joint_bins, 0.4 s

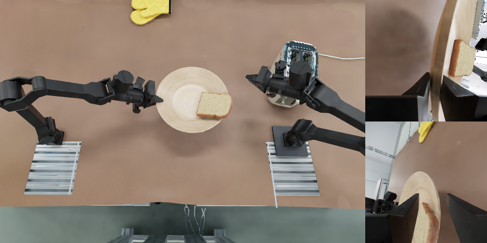R joints 49 43 36 -19 -4 61, 182 -296 233, 54 72 -43, 13 -58 -80, 35. L joints -70 99 55 14 14 -83, 131 58 134, 7 -87 -49, 5 -48 87, 6. Camera -274 -25 946, 36 -1 -93, 1 -100 2

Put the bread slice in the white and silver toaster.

174 104 91 152 126 186 105 128 128 128 128 128 128 0
